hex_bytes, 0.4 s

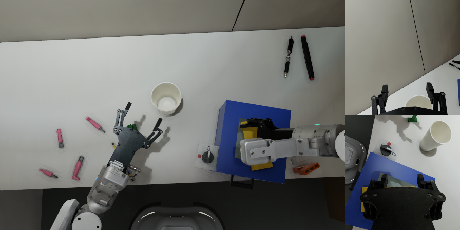R 177 648 70, -50 86 12, -17 -23 96, 56. L -74 612 119, 44 -5 90, 88 20 -42, 70. Camera 866, -1 98 19, 100 1 0

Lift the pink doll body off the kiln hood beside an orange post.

6E4655722B9158A5134E7800800800800800800000
